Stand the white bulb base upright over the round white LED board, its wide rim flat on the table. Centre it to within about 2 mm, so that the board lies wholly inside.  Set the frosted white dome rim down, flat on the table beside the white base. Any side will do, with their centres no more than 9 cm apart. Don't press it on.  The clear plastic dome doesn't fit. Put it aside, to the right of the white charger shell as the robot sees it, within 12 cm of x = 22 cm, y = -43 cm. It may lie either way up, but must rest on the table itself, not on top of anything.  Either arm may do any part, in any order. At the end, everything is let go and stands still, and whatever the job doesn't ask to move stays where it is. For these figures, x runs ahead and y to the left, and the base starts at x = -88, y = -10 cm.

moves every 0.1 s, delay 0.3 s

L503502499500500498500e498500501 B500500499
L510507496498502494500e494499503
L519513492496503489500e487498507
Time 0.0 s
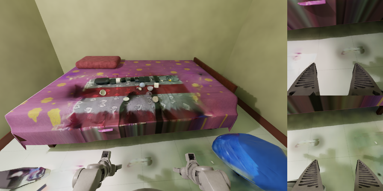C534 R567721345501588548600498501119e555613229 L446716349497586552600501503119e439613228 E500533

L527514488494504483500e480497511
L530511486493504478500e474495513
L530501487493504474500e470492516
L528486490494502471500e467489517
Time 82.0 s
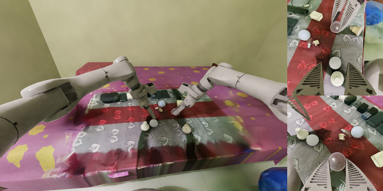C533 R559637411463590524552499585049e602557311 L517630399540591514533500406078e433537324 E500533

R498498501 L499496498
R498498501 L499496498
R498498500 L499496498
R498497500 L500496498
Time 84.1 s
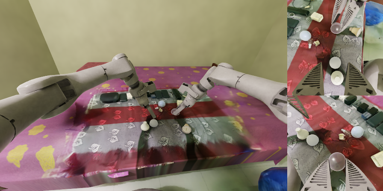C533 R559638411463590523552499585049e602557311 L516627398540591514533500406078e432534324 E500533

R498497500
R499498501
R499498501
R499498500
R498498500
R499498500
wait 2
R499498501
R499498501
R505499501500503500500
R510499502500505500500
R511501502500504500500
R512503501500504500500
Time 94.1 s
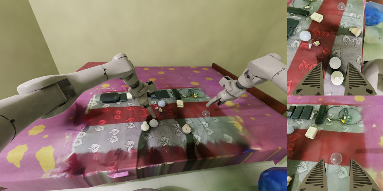C533 R624629419493589544598499518080e609554307 L516627399540591514533500406078e432534324 E500533

done
